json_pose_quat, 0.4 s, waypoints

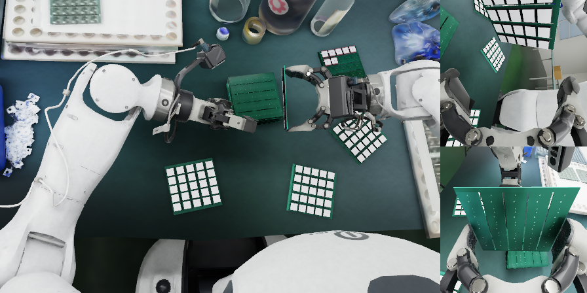R 384 -30 199, 2 95 -30, 98 5 21, 110. L 344 51 190, -14 -95 -26, -42 -18 89, 120. Camera 139 193 859, 22 -14 -97, -3 -99 13
{"right": {"position": [0.384, -0.030, 0.199], "rotation": [0.364, -0.508, -0.627, -0.465], "gripper": 0.110}, "left": {"position": [0.344, 0.051, 0.190], "rotation": [0.602, 0.765, -0.215, 0.075], "gripper": 0.120}}

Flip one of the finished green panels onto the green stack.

{"right": {"position": [0.408, -0.031, 0.181], "rotation": [0.237, -0.584, -0.713, -0.306], "gripper": 0.092}, "left": {"position": [0.306, 0.092, 0.148], "rotation": [0.397, 0.823, -0.403, 0.049]}}
